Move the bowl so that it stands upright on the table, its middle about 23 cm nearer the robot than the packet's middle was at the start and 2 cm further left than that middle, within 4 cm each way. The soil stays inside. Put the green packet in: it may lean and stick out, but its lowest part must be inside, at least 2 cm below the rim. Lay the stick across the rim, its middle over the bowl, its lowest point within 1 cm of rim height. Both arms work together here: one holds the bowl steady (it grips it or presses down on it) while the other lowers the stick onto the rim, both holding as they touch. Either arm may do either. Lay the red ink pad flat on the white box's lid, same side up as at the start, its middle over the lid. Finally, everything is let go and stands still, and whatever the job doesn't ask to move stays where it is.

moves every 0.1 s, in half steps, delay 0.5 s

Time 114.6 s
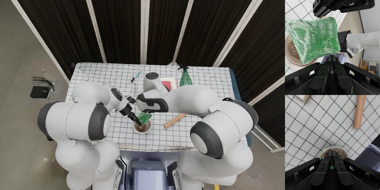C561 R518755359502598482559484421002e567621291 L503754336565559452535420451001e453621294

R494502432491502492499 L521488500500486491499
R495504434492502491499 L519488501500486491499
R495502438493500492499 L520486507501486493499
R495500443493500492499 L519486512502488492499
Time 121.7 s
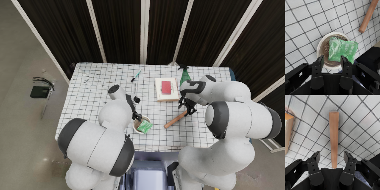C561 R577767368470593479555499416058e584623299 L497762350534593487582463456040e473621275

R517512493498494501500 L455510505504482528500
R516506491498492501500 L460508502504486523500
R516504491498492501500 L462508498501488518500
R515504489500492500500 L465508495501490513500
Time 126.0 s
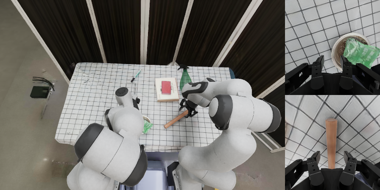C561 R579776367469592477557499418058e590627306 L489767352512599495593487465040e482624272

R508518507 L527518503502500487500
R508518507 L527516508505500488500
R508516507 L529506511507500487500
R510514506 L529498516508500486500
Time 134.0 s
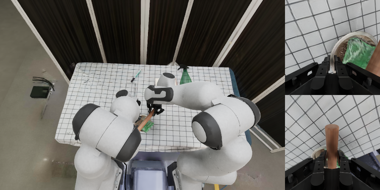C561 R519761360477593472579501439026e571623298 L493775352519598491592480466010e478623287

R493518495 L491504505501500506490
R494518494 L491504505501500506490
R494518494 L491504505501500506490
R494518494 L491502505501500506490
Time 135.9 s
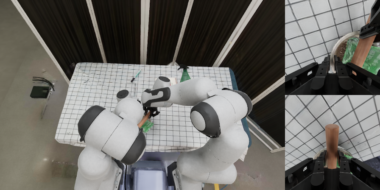C561 R515769360475592470579501439026e571627307 L492776352516598492592482466009e482625285

R498514492
R498514492
R498514492
R500514491 L498500501500498500514
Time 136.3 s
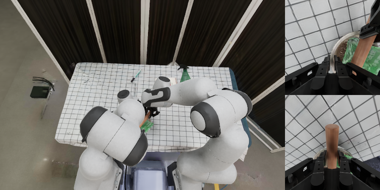C561 R515769360475592471579501438026e571627307 L492776352516598492592483465009e483625284

R500514491 L498500501500500500513
R500514491 L498500501500500500513
R500510491
R500508491498502497514
R499506489498502497513
R500504491498502497513 L496484498
R500502491498502497506 L495468498
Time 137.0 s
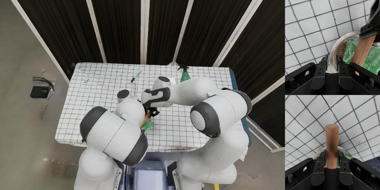C561 R514769360476593471579501438026e571627307 L492775353516598492592483466023e483625284

R505486497 L493444499e467482450
R509470504 L497430490e490490421
R520446512501502497500 L489418481495500498500
R532422516502500495500 L469410481498500508500
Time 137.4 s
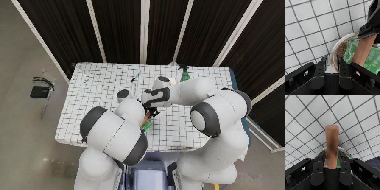C561 R514770360476593471579501438039e571627307 L492775353516598492592483466023e482625283

R562402513508500491500 L441394485502502520500
R587388508514500485500 L420380485507502528500
R611386497521500481500 L409372485512502533500
R629388484526500476500 L405372482512500533500
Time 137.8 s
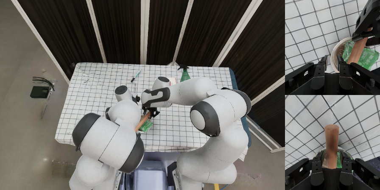C561 R514769361476592471579501438039e571627306 L492765356520598493592479466023e482624275

R629402473526498476540 L421404478509498527540
R623414465525498475540 L438438475503496521540
R611428465521498477540 L454468475500496516540
R598438465518500478532 L466494476495496512540
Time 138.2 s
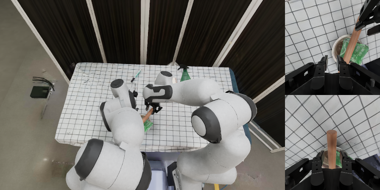C561 R521758366479595475578501437039e571623297 L485748357514599496592486464023e488628257

R585448468515500482519 L475508475493496508534
R576458471512500484507 L479514475492496507521
R567464472508500486500 L479516475491496505508
R558470472507500489500 L479516475491496505500
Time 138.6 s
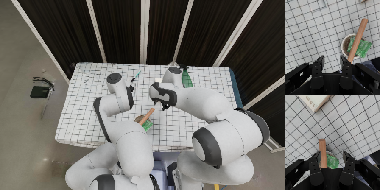C561 R536746367488598488578502438066e568619279 L477732358504600504593498463051e494636243

R550476471506500490500 L479516475491496505500
R546478472504498491500 L481516474491496505500
R543480471504498491500 L481516474491496505500
R542480472504500491500 L485514478493498504500
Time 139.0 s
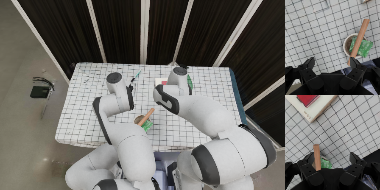C561 R545739367494600495578502438085e566619268 L476731358503600505593499463085e495637241

R542480472504500491500 L487512482493498504500
R542480472504500491500 L488510484493498504500
R535484473502500492500 L491510484495498503500
R531488473501500493500 L491510484495498503500e502502499
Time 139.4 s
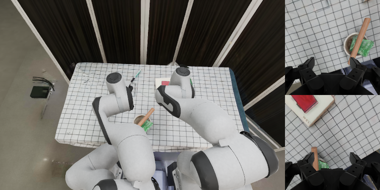C561 R548737367496600498578502438085e565619263 L475732357502600504593499464085e495637241

R528490473499500494500 L492510486495498503500
R525492472 L492508486495498503500
R526492474 L490508487
R526492474 L490508487
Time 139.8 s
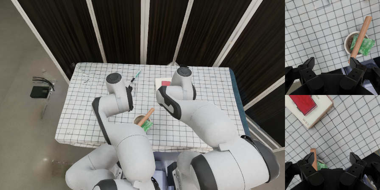C561 R551735367498600500578502438085e565619261 L475732356502600503593499464085e495637241

R525492475 L490508487
R525492475 L490508487
R524492473 L490508487
R524492473 L490508490
R524492473 L492506493
R524492473 L495504496
R524492473 L496502498
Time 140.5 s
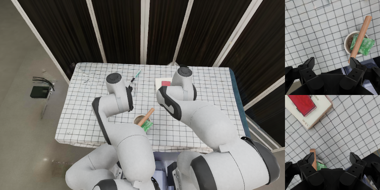C561 R551735367498600500578502438085e565619261 L475732356502600503593499464085e495637241

R522490478 L496502498
R514490485 L496502498
R508492493 L496502498
R501494497
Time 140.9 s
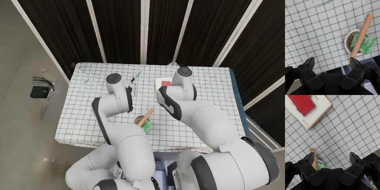C561 R551735366498600499578501438085e565619260 L474733355501600501594499465085e495637241

hold
hold
hold
hold
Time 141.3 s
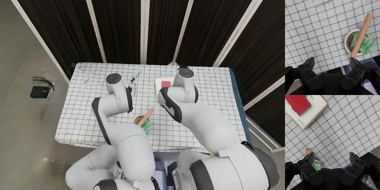C561 R554735363500600499578499438085e564620257 L474733355501600501594499465085e495637241

hold
hold
hold
hold
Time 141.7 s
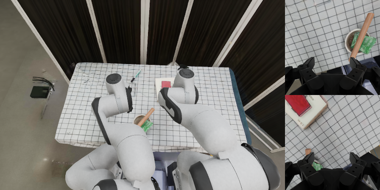C561 R554734363500600499578499438085e563620256 L473733354501600501594500465085e495637241

hold
hold
hold
hold
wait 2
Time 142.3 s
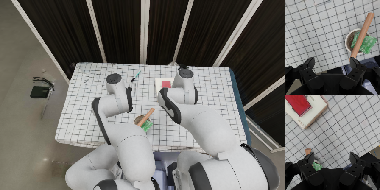C561 R554734363501600500579499438085e563620256 L473733354501600501594500465085e496638241

hold
hold
hold
hold
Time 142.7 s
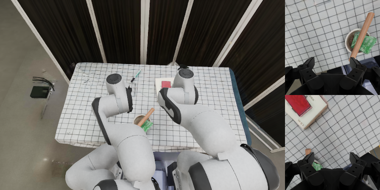C561 R554734363501600499578499438085e563620256 L474733354501600501594500465085e496638241

hold
hold
hold
